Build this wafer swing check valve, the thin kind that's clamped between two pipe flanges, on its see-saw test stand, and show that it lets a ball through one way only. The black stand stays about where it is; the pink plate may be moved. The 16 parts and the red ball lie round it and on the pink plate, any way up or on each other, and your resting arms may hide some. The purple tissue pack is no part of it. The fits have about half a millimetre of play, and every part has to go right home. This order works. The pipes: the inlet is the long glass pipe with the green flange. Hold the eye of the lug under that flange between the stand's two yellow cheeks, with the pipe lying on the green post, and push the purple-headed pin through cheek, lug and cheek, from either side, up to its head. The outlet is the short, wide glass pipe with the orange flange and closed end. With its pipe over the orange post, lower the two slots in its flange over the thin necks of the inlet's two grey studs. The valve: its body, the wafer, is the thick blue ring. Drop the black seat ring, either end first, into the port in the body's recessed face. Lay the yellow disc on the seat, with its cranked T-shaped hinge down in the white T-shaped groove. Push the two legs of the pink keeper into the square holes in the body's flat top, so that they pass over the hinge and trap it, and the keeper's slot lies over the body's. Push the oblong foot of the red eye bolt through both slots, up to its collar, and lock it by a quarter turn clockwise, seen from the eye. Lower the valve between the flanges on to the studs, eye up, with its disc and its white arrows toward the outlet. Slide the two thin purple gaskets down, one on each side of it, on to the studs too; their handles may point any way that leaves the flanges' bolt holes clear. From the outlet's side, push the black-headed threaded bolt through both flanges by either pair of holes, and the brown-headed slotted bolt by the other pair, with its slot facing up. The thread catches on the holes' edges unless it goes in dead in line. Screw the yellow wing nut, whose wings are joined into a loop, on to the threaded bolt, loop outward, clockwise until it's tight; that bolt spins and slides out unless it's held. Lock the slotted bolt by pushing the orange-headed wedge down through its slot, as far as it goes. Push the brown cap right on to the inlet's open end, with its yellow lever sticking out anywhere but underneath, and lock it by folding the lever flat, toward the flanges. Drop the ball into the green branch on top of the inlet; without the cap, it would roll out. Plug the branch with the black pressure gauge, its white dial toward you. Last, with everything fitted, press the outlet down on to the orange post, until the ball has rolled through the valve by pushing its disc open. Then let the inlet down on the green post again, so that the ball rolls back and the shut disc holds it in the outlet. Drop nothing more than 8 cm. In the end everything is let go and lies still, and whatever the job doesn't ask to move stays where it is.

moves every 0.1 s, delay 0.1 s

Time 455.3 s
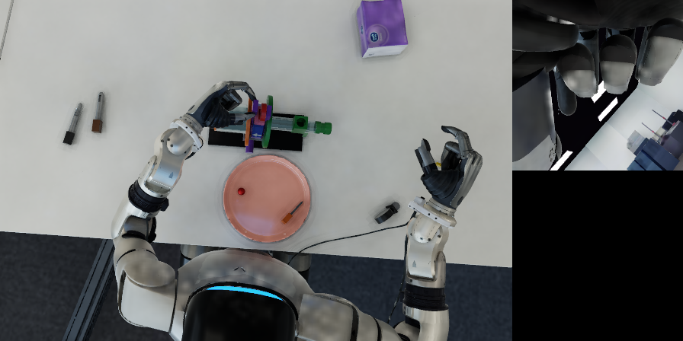C583 R572655282455519587430553452027e565667199 L497678299599509491509500600021e441685246

L500507500
L500507500
L500508500
L500506500
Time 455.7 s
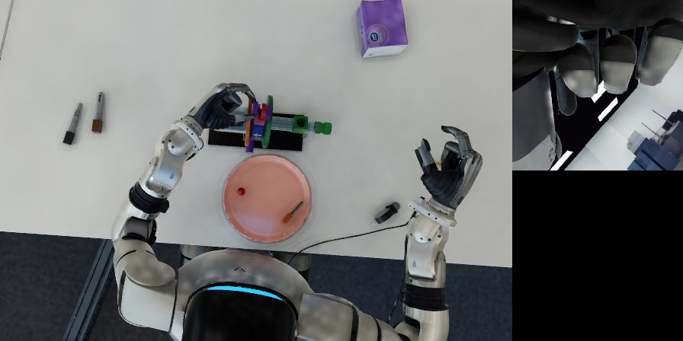C583 R572655282455519587430553452027e565667199 L497680299599509491509500600021e441685245

L500503500
hold
hold
hold
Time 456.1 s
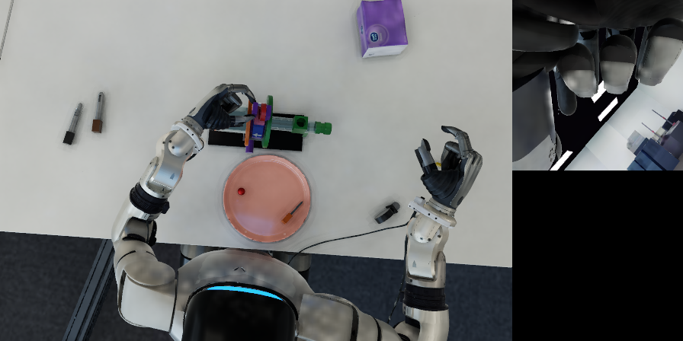C583 R572655282455519587430553452027e565667199 L497681299599508491509500600021e441686244

hold
L500500500500500501514
L500500500500500501513
L500500500500500501511
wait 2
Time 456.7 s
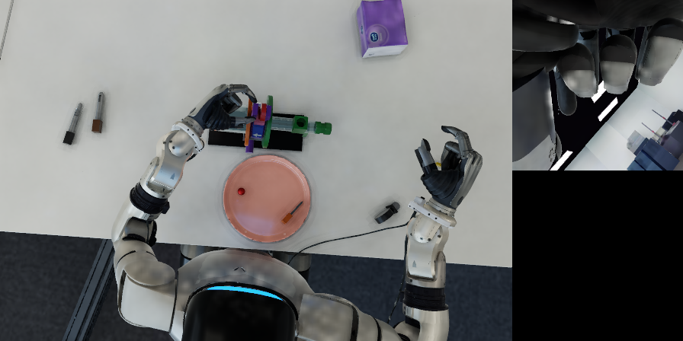C583 R572655282455519587430553452027e565667199 L497681299599509491509500600027e441686244

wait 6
L488497501
L477494502
L480493502
L490472500
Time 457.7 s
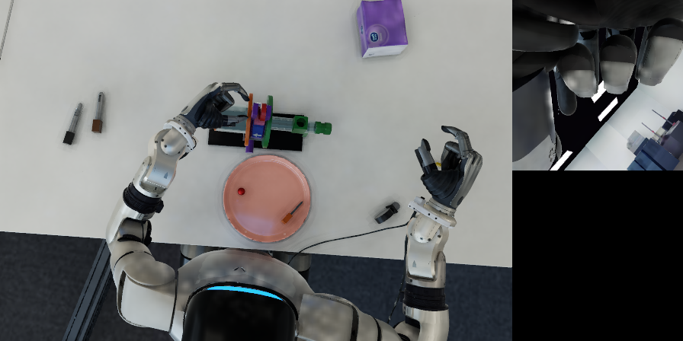C583 R572655282455519587430553452027e565667199 L493680300599511491509500600027e439684245

L496452500
L496461500
L497484499497500498500
L498500499497500499500
